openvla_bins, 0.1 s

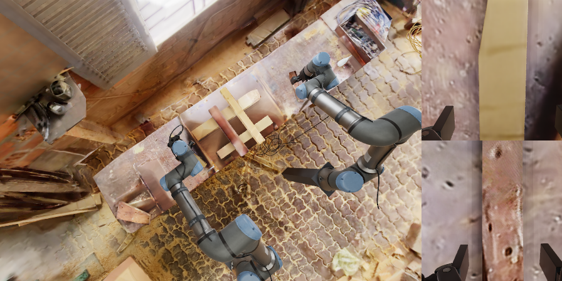R 580 -391 1378, 0 11 99, -97 25 -3, 65. L -154 72 1319, 0 12 99, 65 -75 9, 87. Camera 1370, 0 -12 -99

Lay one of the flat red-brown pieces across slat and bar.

128 128 133 128 128 128 190 128 128 128 128 128 128 255
